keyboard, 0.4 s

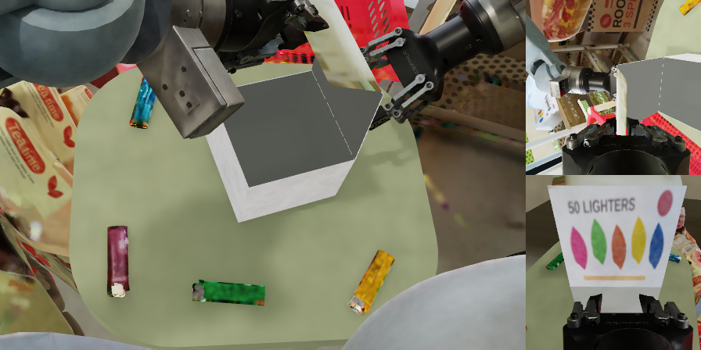R 173 625 425, -77 57 -30, -36 0 93, 53. L 112 457 399, 63 60 49, -58 79 -20, 15. Camera 1207, 12 88 47, 99 -14 0

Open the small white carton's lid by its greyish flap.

R> r1 x1 L> d13 r1 w5 x14
